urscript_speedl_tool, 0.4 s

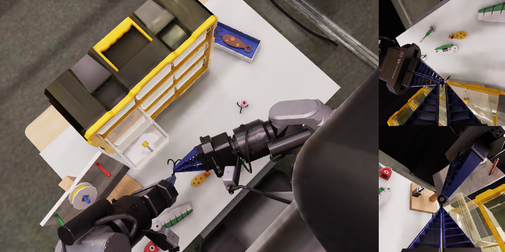R -30 836 56, -90 18 -39, -38 -75 55, 4. L -42 814 31, 46 78 42, -76 59 -28, 12. Camera 1016, 0 98 19, 100 0 0

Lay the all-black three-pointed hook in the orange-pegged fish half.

speedl(in_tool([-0.032, -0.001, -0.072, 0.07, -0.61, 0.22]), a=5) # right
rq_move(255) # right
speedl(in_tool([0.005, -0.001, -0.101, 0.00, 0.00, 0.00]), a=5) # left
rq_move(228) # left
